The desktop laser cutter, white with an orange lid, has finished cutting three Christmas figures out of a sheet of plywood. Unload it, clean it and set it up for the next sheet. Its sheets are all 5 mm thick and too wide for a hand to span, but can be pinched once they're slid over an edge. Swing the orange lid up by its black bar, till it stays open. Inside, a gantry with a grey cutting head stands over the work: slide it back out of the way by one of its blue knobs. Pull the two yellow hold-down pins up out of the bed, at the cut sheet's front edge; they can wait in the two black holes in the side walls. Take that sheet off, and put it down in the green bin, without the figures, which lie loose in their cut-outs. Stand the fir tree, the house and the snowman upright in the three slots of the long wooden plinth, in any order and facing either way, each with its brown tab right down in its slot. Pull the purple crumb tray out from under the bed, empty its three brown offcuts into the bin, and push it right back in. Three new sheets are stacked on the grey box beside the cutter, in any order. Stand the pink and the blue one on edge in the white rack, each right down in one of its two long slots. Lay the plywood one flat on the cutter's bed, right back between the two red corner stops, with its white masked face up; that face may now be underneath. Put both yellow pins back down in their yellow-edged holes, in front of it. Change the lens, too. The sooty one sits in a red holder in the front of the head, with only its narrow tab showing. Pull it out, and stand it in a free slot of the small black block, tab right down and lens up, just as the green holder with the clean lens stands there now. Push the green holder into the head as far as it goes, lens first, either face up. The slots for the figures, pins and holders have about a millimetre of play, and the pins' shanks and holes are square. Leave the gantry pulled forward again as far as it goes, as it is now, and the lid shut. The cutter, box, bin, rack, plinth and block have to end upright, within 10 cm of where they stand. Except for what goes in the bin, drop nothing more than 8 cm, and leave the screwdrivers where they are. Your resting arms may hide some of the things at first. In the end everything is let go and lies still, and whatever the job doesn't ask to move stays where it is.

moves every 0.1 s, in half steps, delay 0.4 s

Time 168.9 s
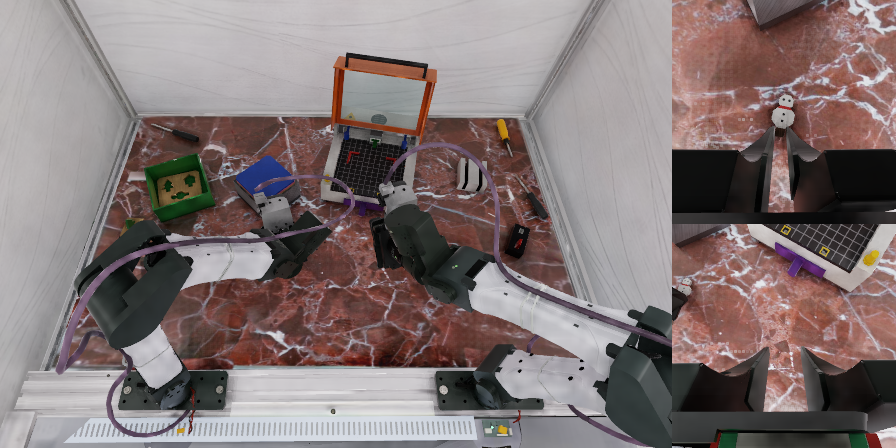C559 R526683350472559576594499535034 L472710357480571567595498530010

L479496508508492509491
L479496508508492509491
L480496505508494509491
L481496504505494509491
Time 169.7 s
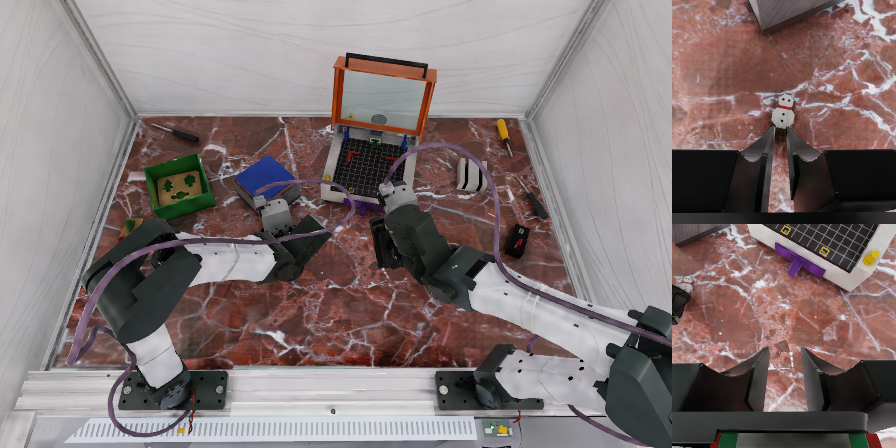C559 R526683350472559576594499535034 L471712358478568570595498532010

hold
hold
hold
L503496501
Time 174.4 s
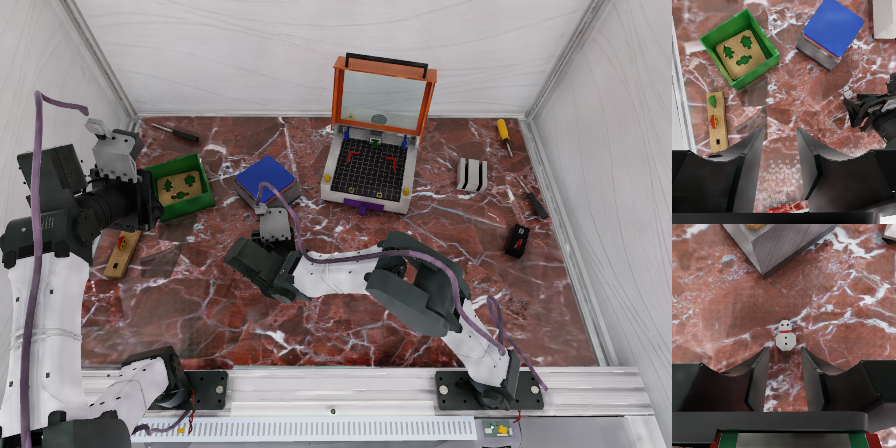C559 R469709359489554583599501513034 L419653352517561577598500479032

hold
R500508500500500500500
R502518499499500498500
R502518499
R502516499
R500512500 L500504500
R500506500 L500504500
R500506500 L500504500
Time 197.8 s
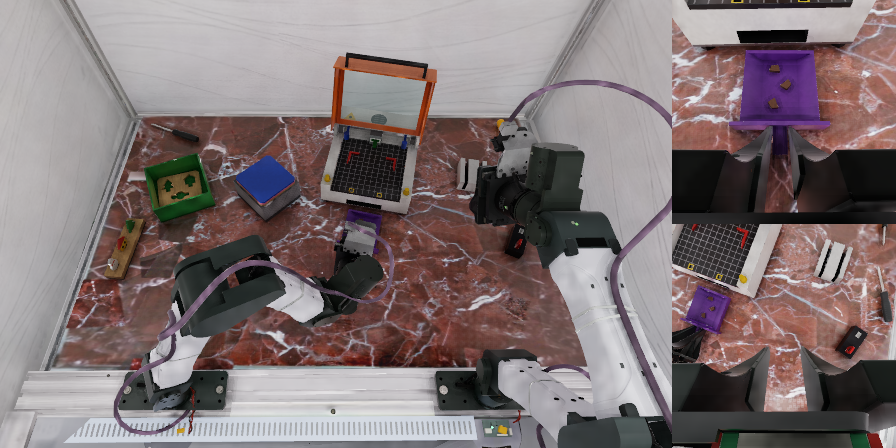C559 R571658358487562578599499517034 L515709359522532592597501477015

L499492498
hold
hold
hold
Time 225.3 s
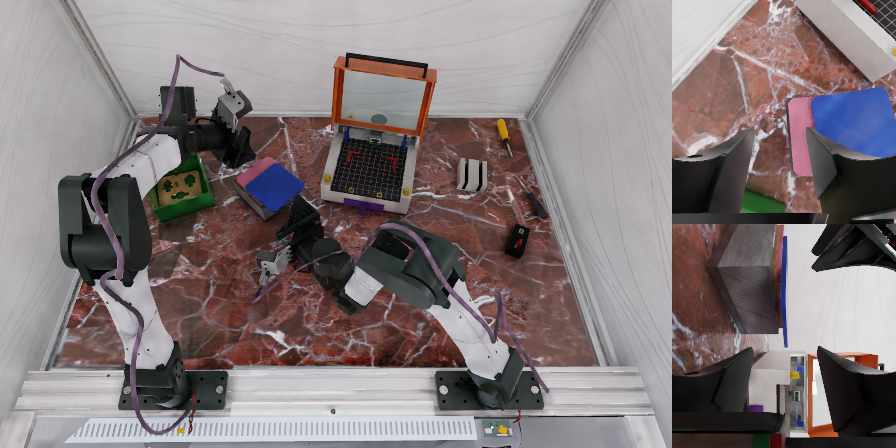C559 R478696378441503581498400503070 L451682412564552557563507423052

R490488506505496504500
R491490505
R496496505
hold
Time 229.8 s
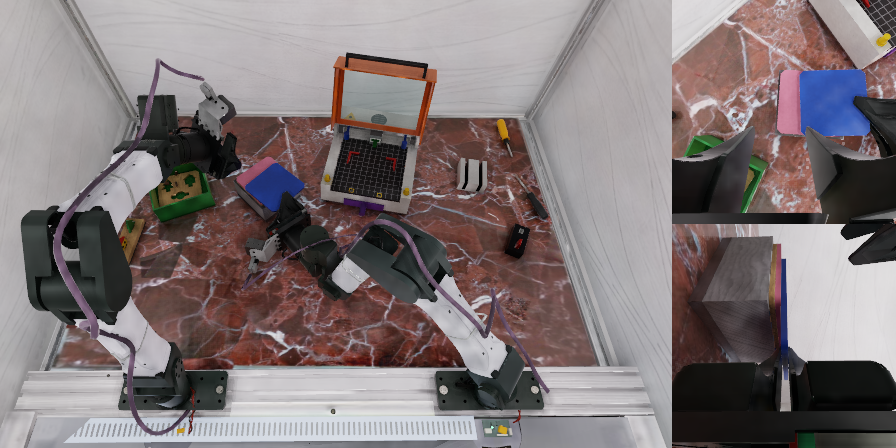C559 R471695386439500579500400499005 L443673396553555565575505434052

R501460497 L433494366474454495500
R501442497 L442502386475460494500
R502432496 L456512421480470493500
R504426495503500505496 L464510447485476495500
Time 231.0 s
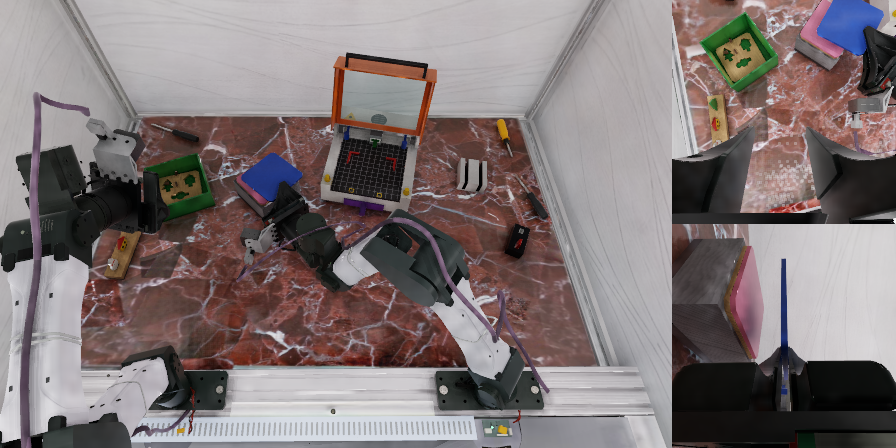C559 R470686386439502579498400501005 L420652352518561578597501477052

R502478499504500507496 L498500504
R500484500503500505496
R500492500 L498496501
hold
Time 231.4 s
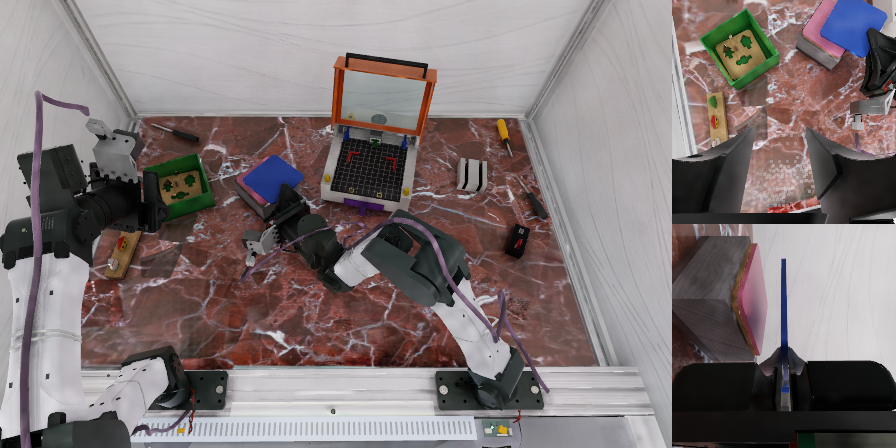C559 R471687386439503579497400501005 L419653352517562577598500479052

hold
hold
hold
hold
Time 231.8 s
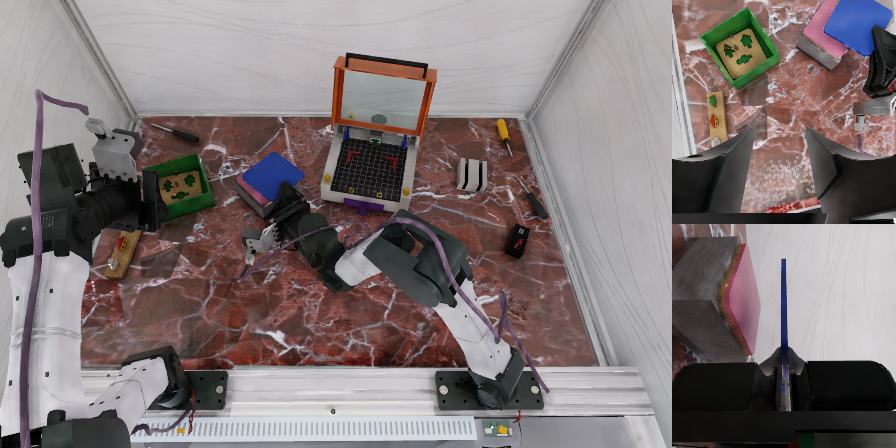C559 R471685386439501579499400500005 L419653352516562577598500479052

hold
hold
R512496493494506506496 L509502520505508501500
R525490483485512511496 L518504543508514502500
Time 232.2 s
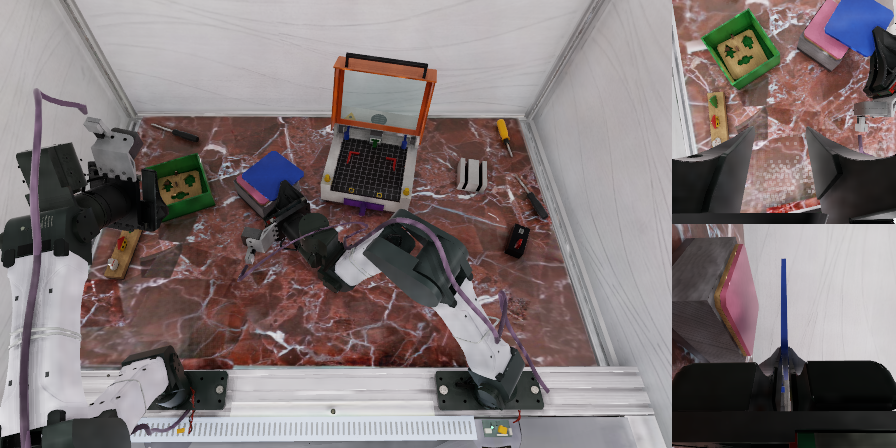C559 R471684386439500579500400500005 L419653353516562577598500480052

R550468466477520525496 L537518578513526502488
R567442452470526536496 L554530608515536503488
R603432451466532548496 L576546634515548503478
R634436459462536557496 L588562646515556503486
R662464479460538558496 L594568649514560501477
R672490492459536557496 L598562651518562499486
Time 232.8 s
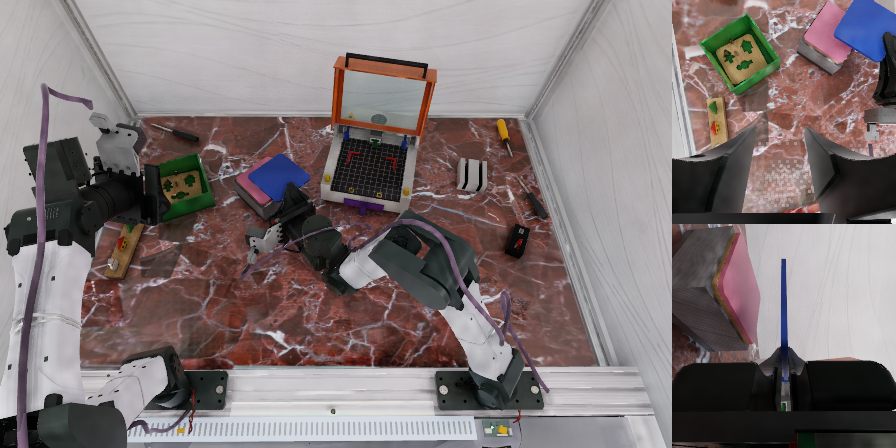C559 R474684384442502581503400504005 L419654356517562577598500478049

R681516512459534552496 L597546654521562497484
R681530519459532549496 L599538653523562496492
R674536523461528548496 L594532637523558496493
R665540524463524547496 L588534622520554495500
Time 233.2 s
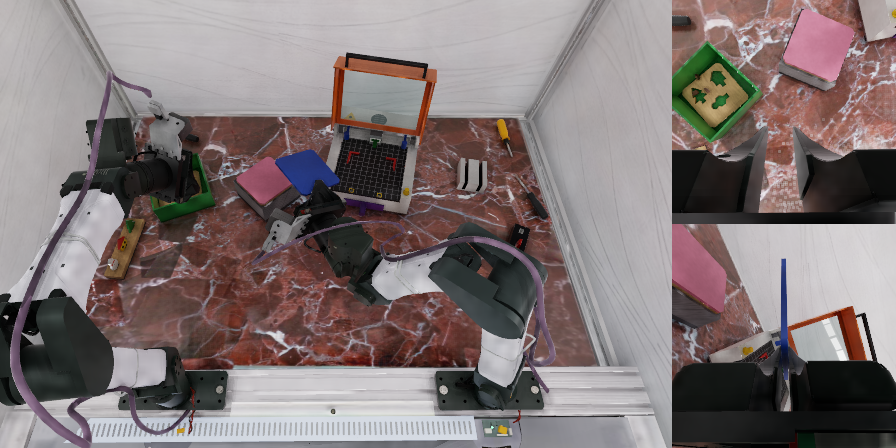C559 R494667375455497589537408516005 L430670378536564568589497455020

R657546526463520547496 L576530594519544496496
R653552528462518550496 L567528574518538494500
R652556534461518553496 L554528540514526496500
R650560538462518557496 L543528519513520495500
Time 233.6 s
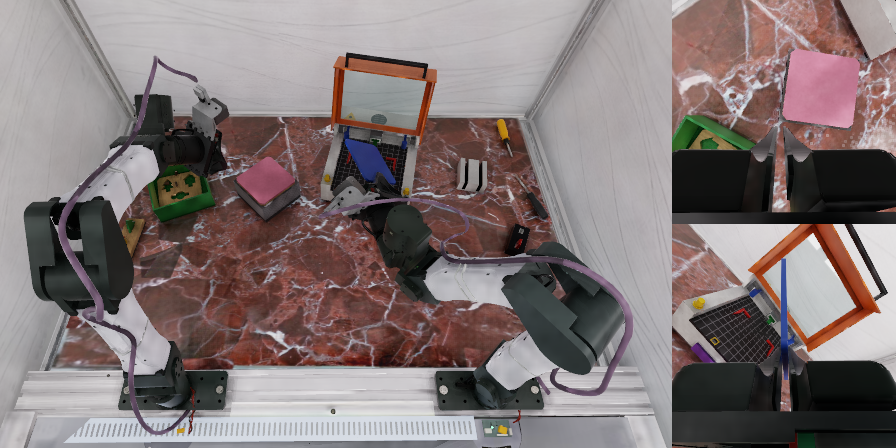C559 R522664378472499596562423517005 L440680399550562560578497437004

R645562545465522560496 L537530499510516497500
R641556554470526564496 L535536489505514497500
R610548572479528563496 L533540481501512497500
R588550587484530563496 L533534481498512497500
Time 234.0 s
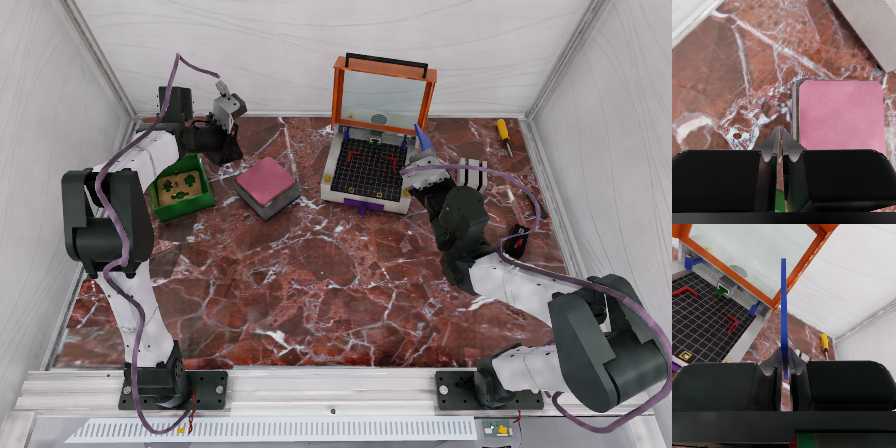C559 R556663384492504600585447509005 L447689412559560554568499427000

R543564593488526558496 L528524484500512496500
R516572595491524552496 L527516487501512497500
R502572575494518538496 L526514485501512497500
R501568557498514524496 L526516485500512496500
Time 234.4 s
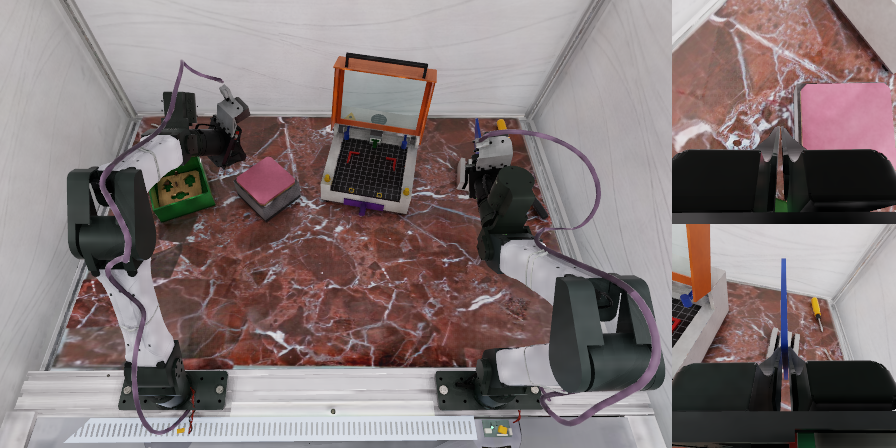C559 R582668392510512599596474493005 L448691413560558555567501426000

R499560533498508513496 L524516486498510497500
R495552524499504505496 L517512490499508498500
R497534518 L509506495
R496522516
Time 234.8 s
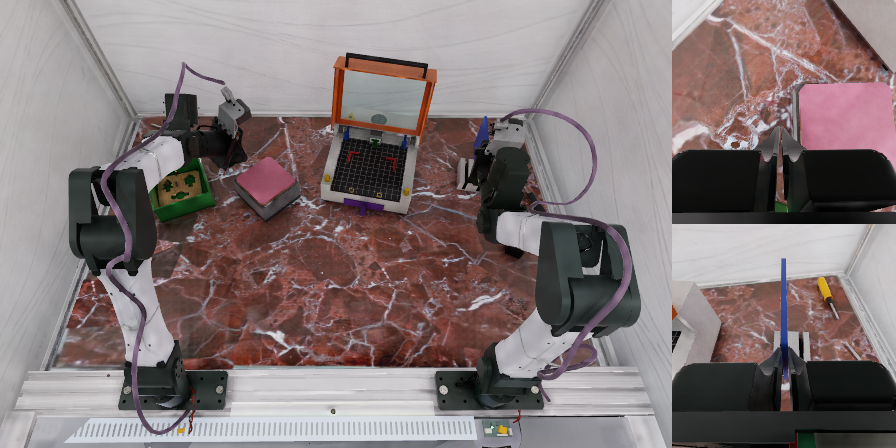C559 R587679403517521596599497484005 L449692413561558554566501425000

R495514512
R497514511
R496518509
R496520509
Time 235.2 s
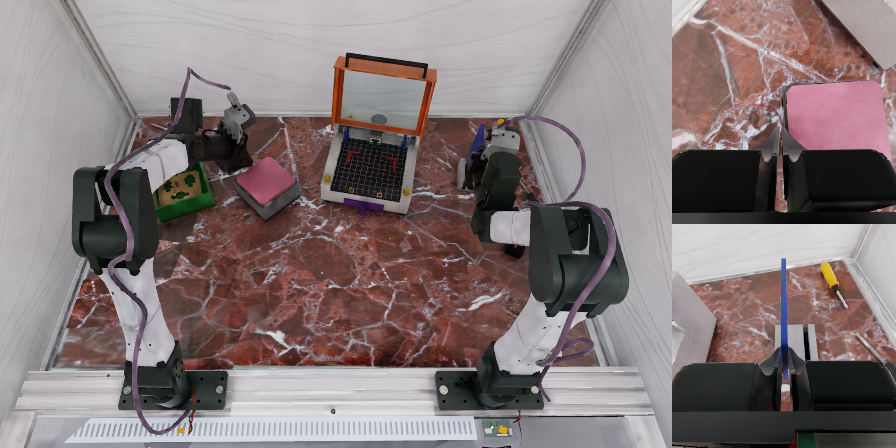C559 R587685405518523596598501481005 L451694411564557552563500422000

R496518509
R498510508
R501496506
R503490505
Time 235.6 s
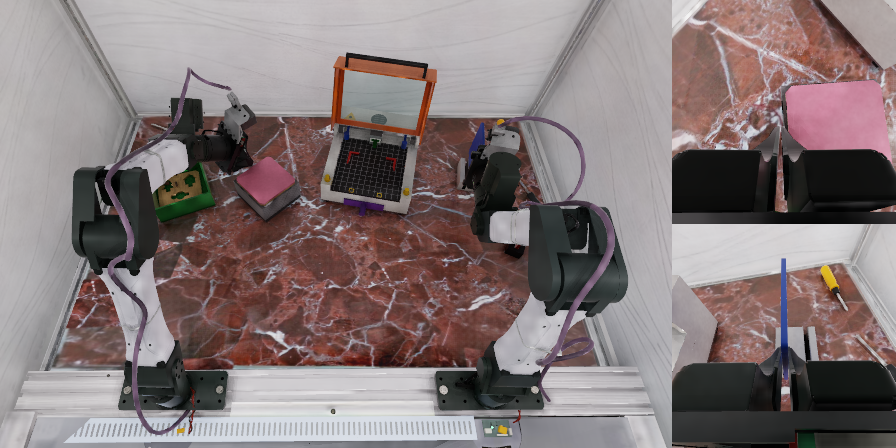C559 R587686406518522596598501481005 L452694411564557551563500422000

R502492503
R501496502
hold
hold
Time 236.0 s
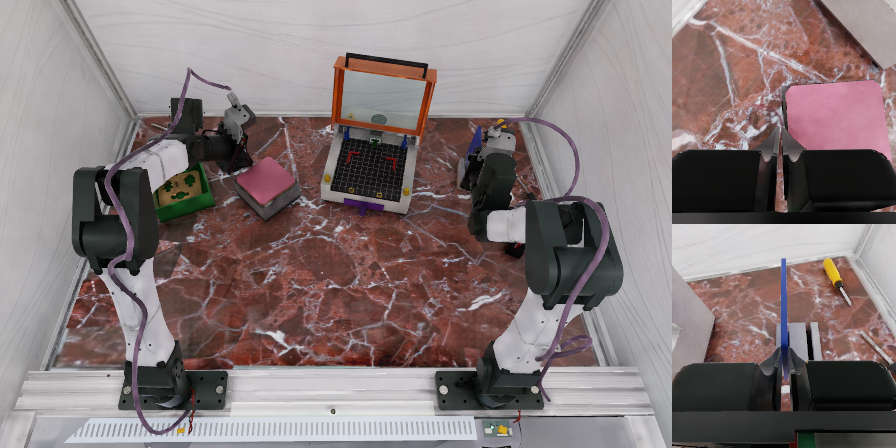C559 R586688406518524595598501481005 L452694411564557551563500422000

hold
L497498499500498500540
L498498501500498500540
L498498501500498500540
L497498499500498500540
L497500499500498500540
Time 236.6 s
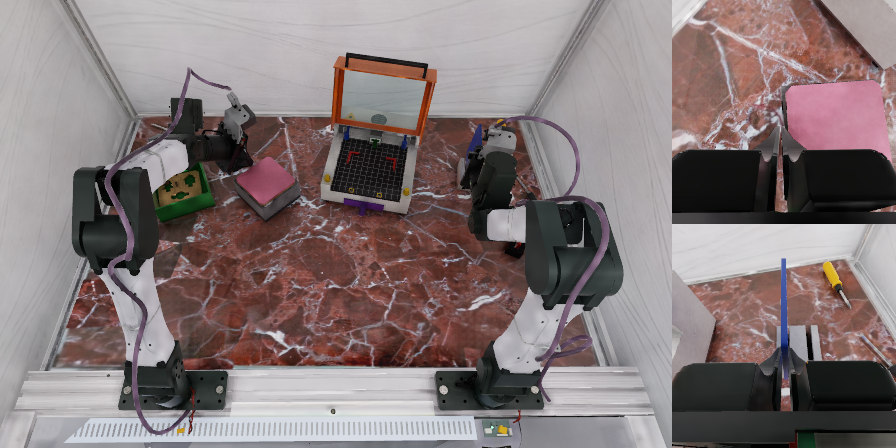C559 R586687407518523596598501481005 L452694411564557551563500422003

L498498501500498500527
L498496501500498500506
L499496503
L499496503
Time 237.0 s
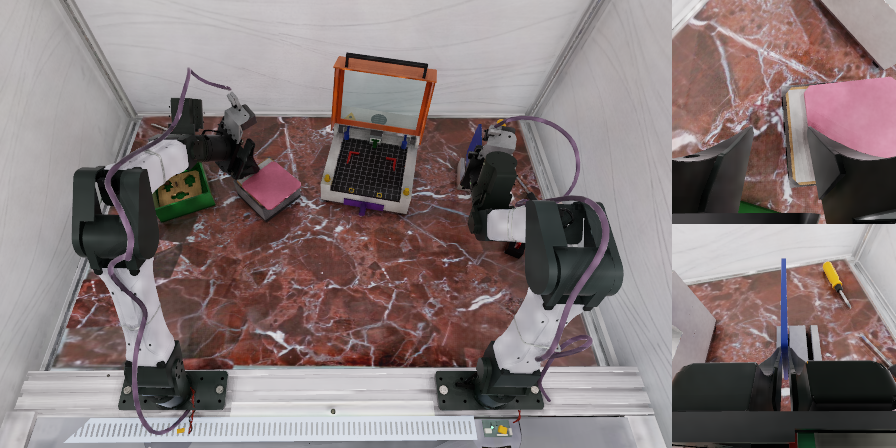C559 R586687407518523596598501481005 L451694411564557551563500422066

L499496503
L499496503
L499496503
L499494503
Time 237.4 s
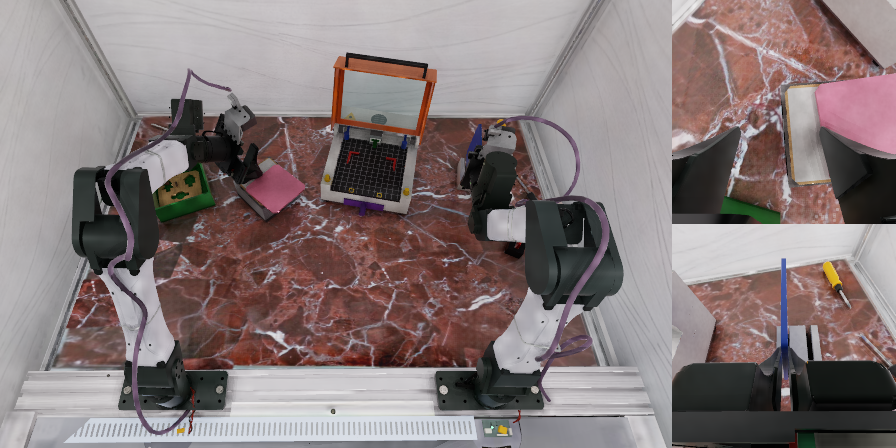C559 R586687407518523596598501481005 L451694411564557551563500422082

L499494503
L499494503
L499494503
L499496503
L499496503
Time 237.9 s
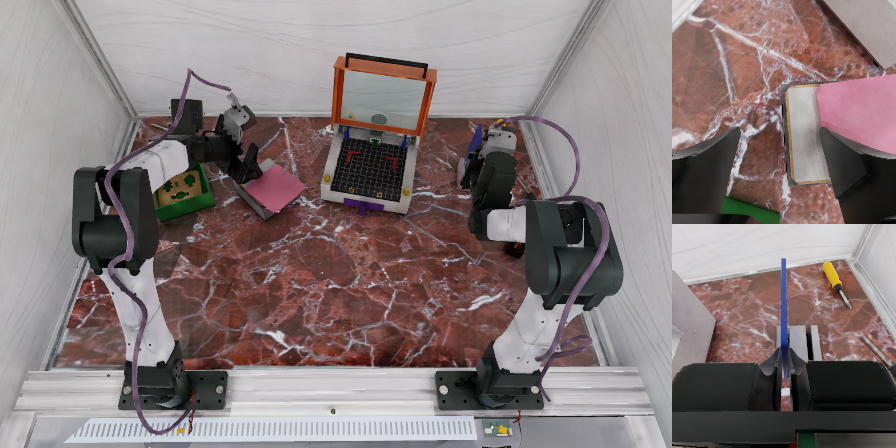C559 R586687407518523596598501481005 L451694411564557551563500422082

L499496503
R502502499 L499494503502500499470
R503500498 L499496503502500499470
L499496503502500499478
L501496502
L501482502504502500500
L501468502509500499500
L499448503512500500500
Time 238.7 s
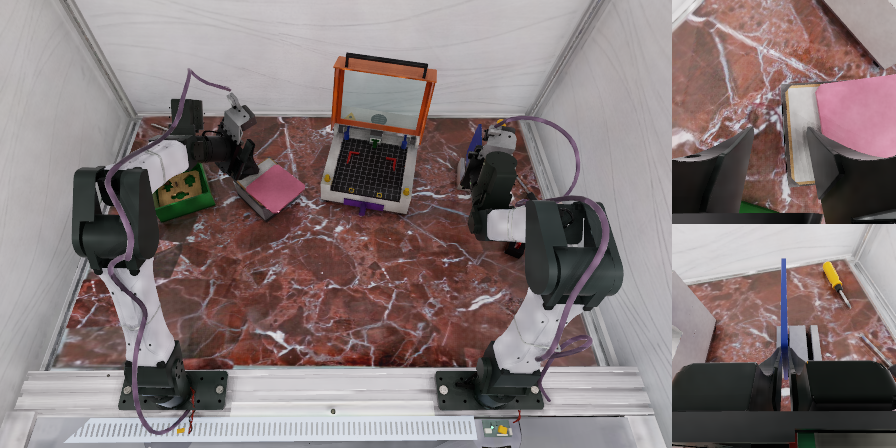C559 R586687407518523596598501481005 L451694411564557552563499423054

L499428503516500500500
L499430503516500500500
L499440503513500499500
L498466501509500499500
L498484501
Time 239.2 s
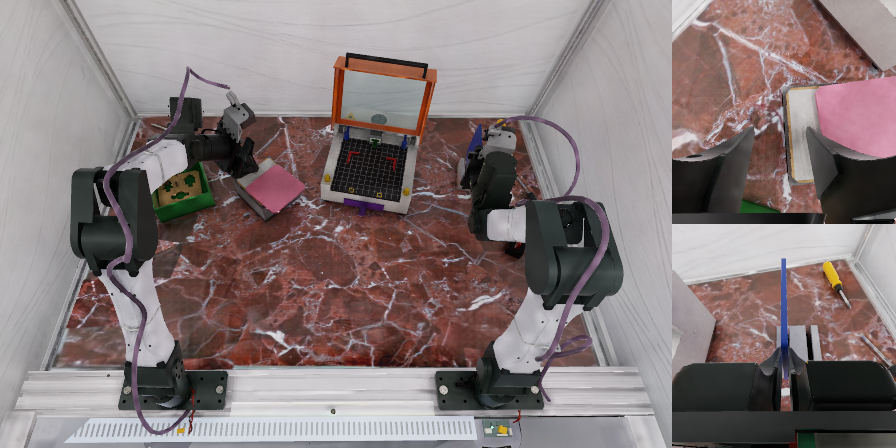C559 R586687407518523596598501481005 L451691411564556553563501423053

L500490500
L500492500
L500492500
L500492500
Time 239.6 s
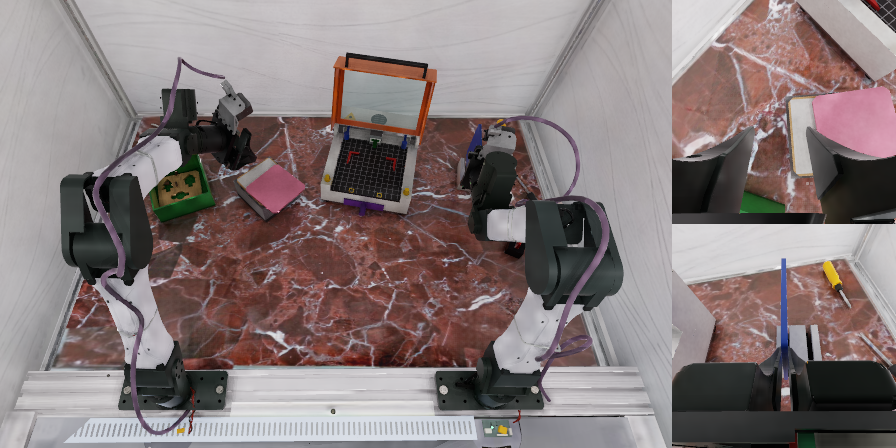C559 R586687407518523596598501481005 L451684412564553556563506423053

L502494499
L502496499
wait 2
L501506497
L501506497
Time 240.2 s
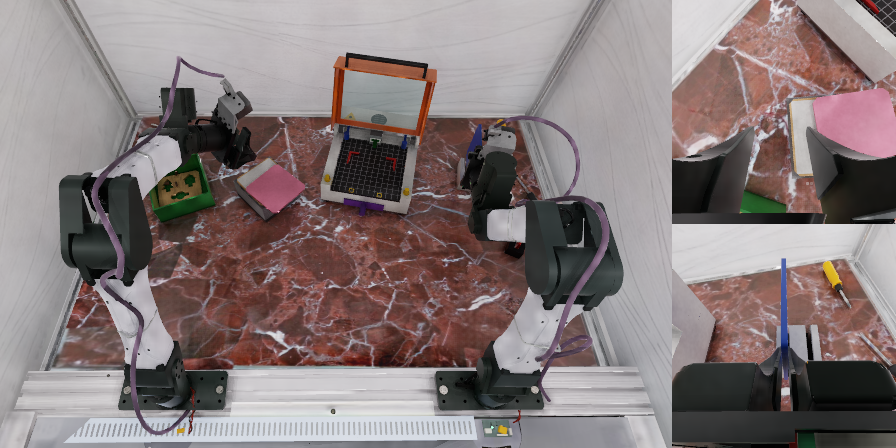C559 R586687407518523595598500481005 L451682412564552557563507423053

L499506498
L501506497
L501506497
L502506499
L499506498
L499506498
R500504500 L501504497
L502504499
L502504499
hold
hold
hold
hold
hold
hold
R500502500
R503502501
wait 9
R498508501499498498496
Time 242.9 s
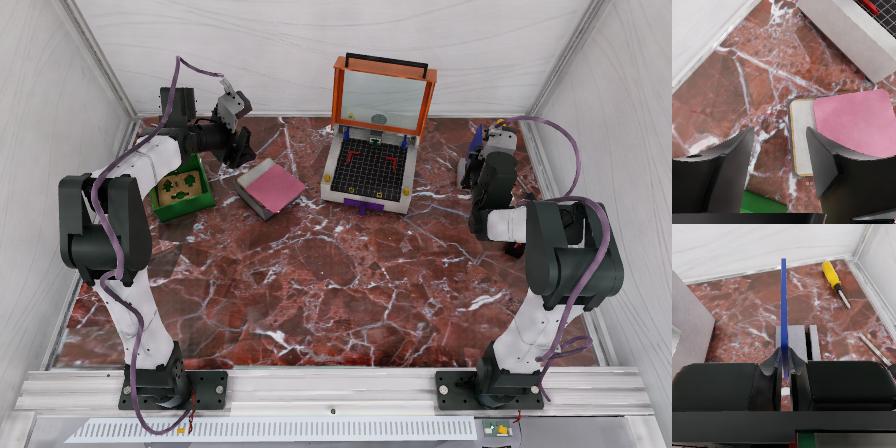C559 R586687407518523595598500481005 L451682412564552557563507423053

R498518501497498499496
R497524499495498499496
R497530499493500500496
R497522499
R497514499
R498510501
R498508501
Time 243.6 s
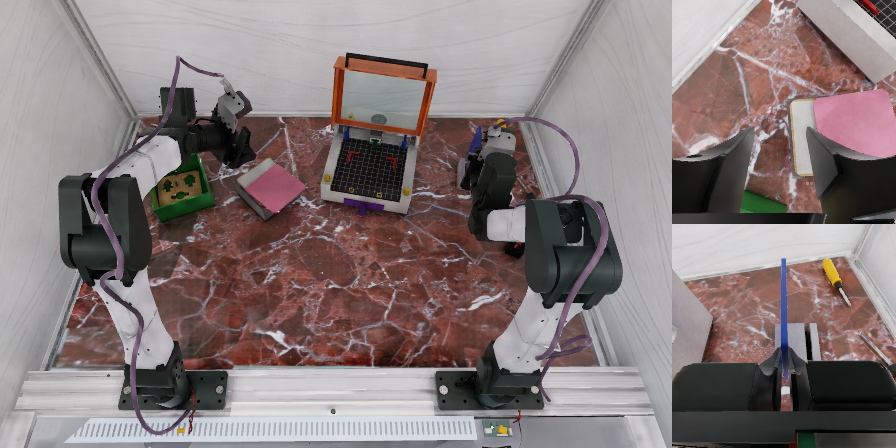C559 R587689407518524595598500481005 L451682412564552557563507423053

R498506501
R498506501
R498504501
hold
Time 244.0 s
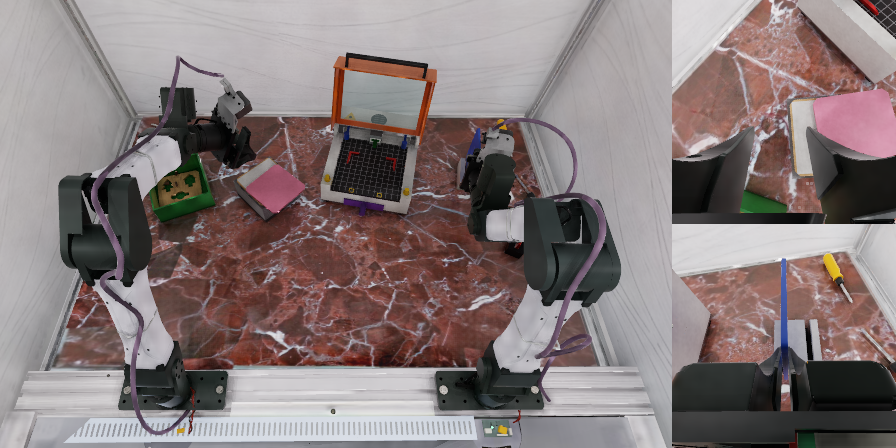C559 R587691407518526595598499481005 L451682412564552557563507423053

hold
hold
hold
R501504502503500501496
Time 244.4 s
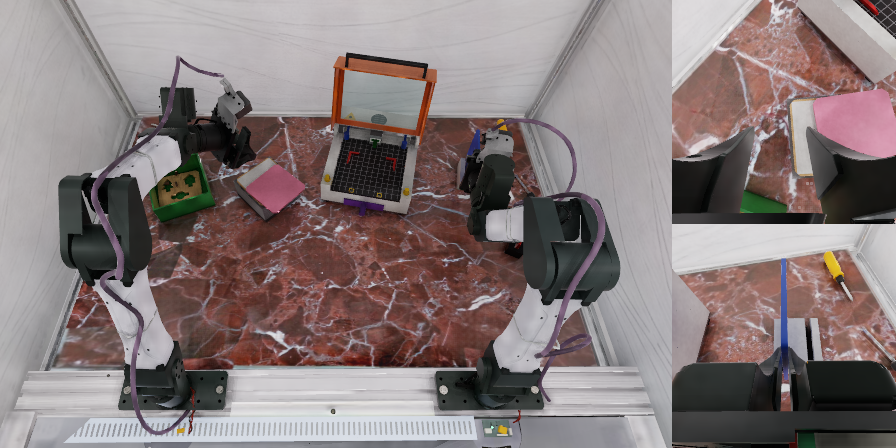C559 R587691407518526595598499481005 L451682412564552557563507423053

R500510504
R499520503
R498526501500500500496
R499514498
R501504497
R500500496
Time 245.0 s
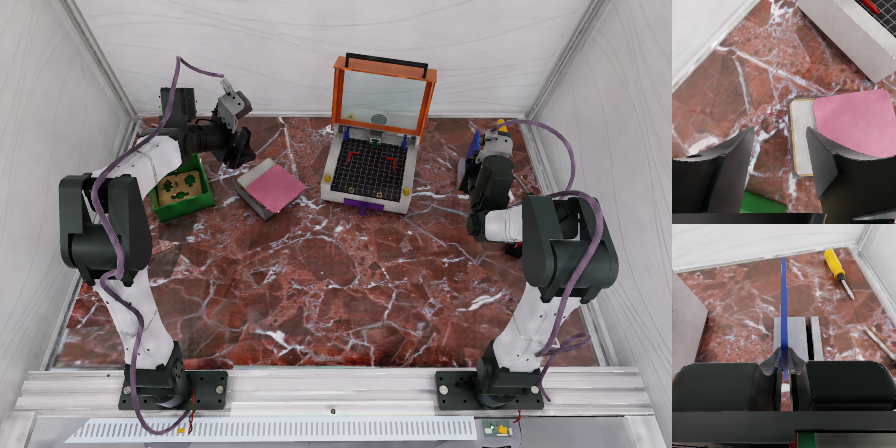C559 R587692407518527595598499481005 L451682412564552557563507423053

R500500496
R500500496
hold
hold
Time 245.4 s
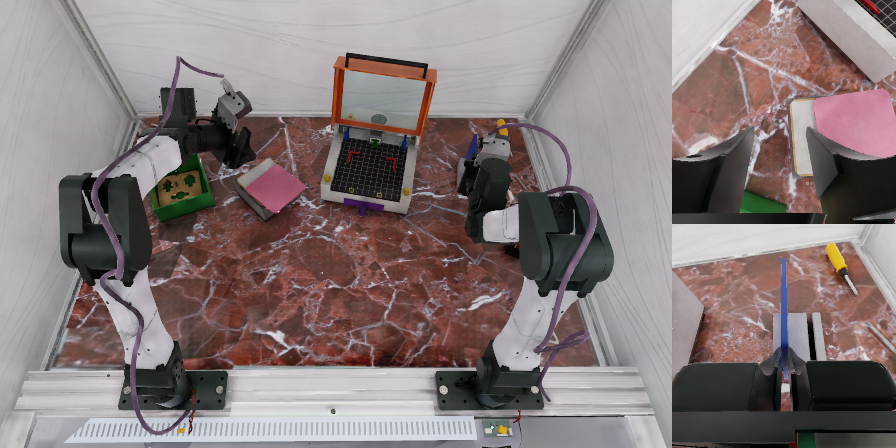C559 R587696407518527594598499481005 L451682412564552557563507423053

hold
hold
hold
R500500500500500500524
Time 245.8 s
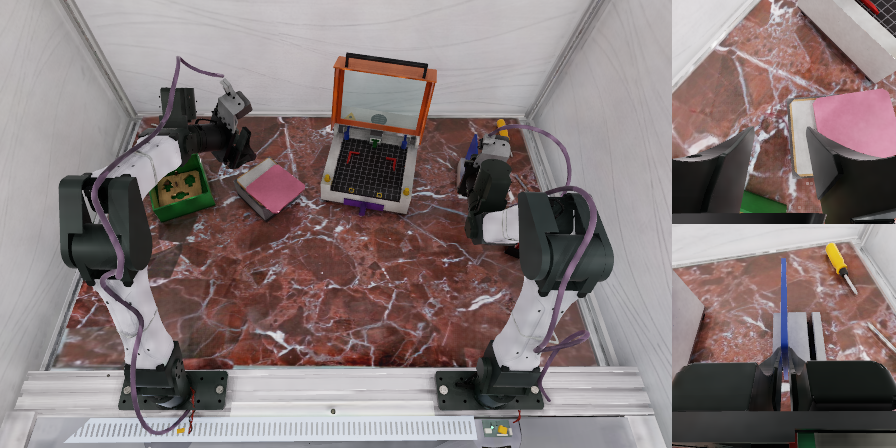C559 R586696407518527595598499481005 L451682412564552557563507423053

R500500500500500500524
R500500500500500500521
hold
R497498479
R491494461
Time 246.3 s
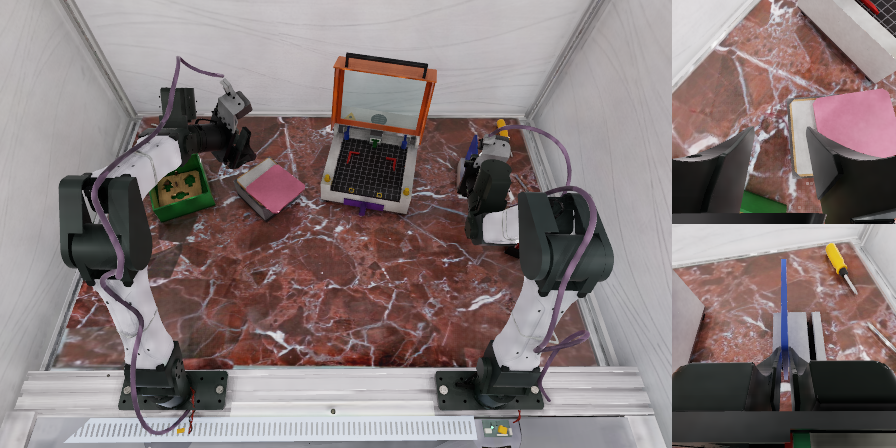C559 R586695407518526595598499481017 L451682412564552557563507423053

R485482435500496496500
R480456426505494493500
R475438415511482475508
R475434410512470458508
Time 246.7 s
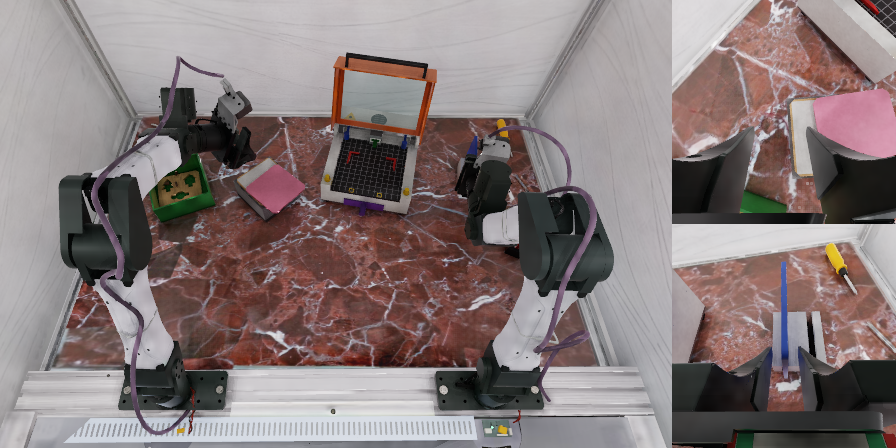C559 R586697405518527594598499481028 L451682412564552557563507423053

R464442410515466443513
R450444418517464434508
R403448434522464431512
R372452443526464429507
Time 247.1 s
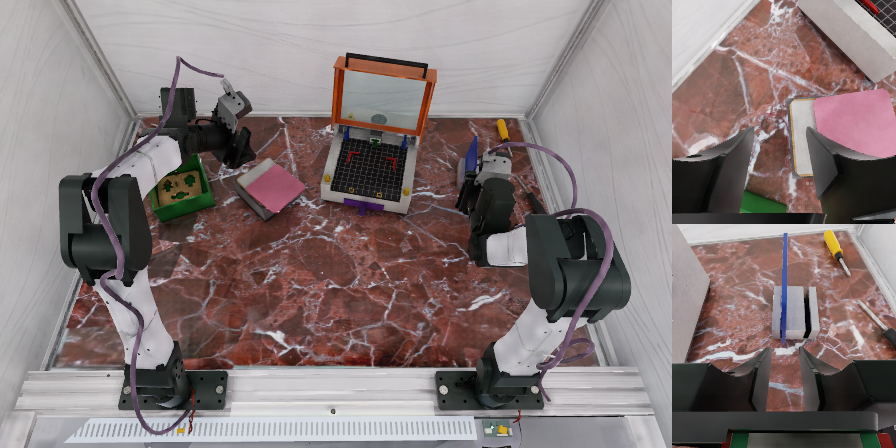C559 R584694392516527595599494485033 L451682412564552557563507423053

R343460453528466430509
R340468457528470433505
R343480465526474434507
R343490469524476435500
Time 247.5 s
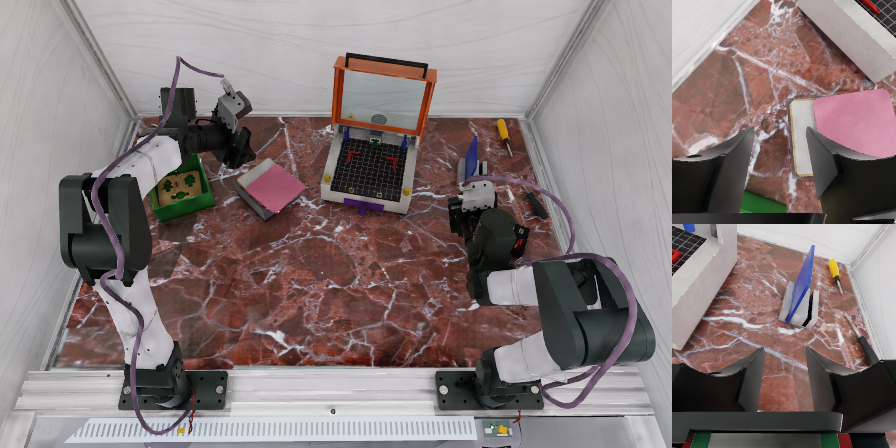C559 R577689379507519598595470499044 L451682412564552557563507423053

R336488478527476435505
R323480488531472438500
R317478492534470439505
R315484493534466436500
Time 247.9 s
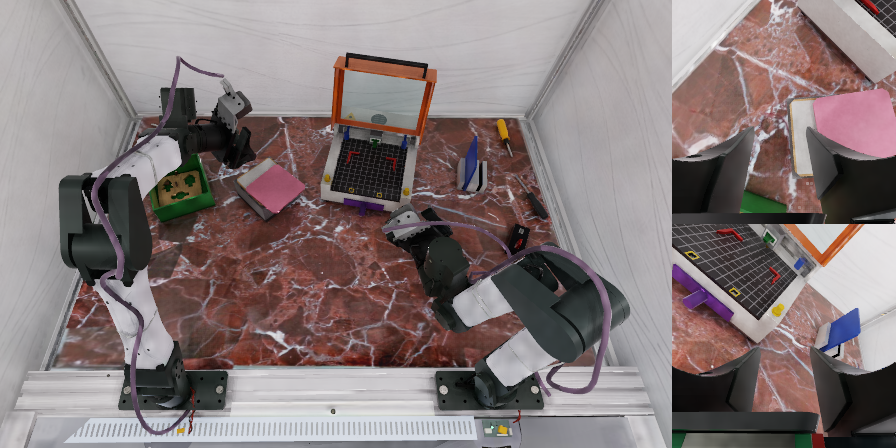C559 R544688369481510598574436521055 L451682412564552557563507423053

R317492501537464437507
R318498509540460437505
R346506534540462442507
R368512552539462447500
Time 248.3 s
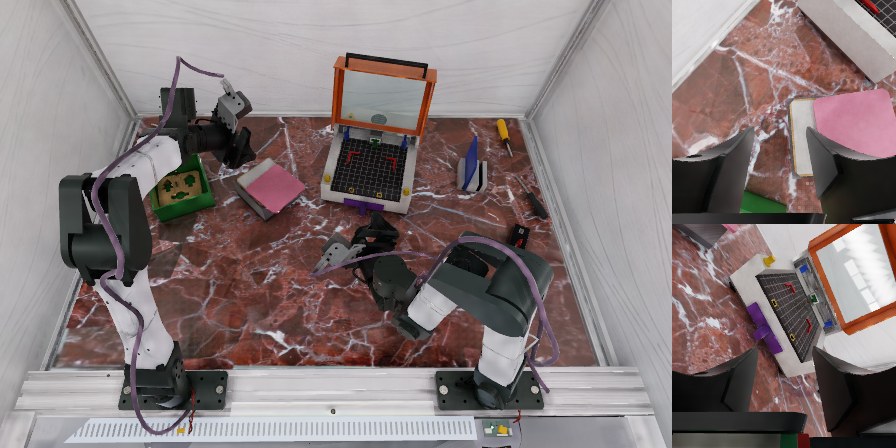C559 R514688365464506593546414523060 L451682412564552557563507423053

R402520562535468456500
R425528570528474465500
R450536557517484478500
R462536541509490488500
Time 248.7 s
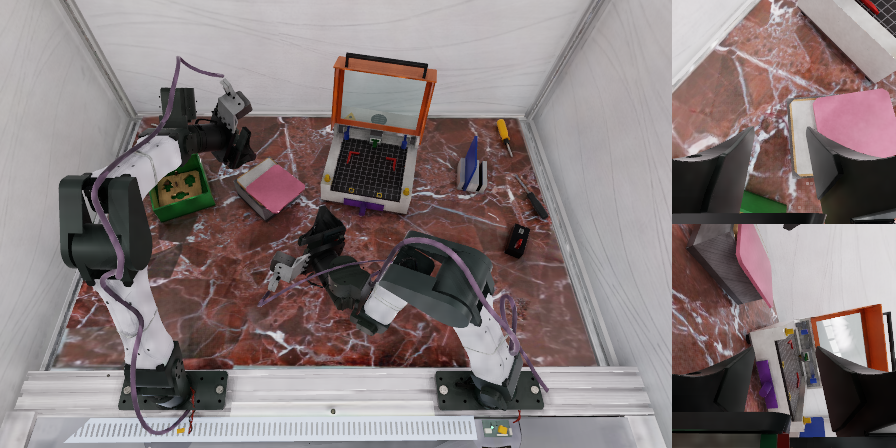C559 R488688367449501586518402512068 L451682412564552557563507423053

R470522520504492495500
R477508509502494499500
R481498504501494502500
R481494504
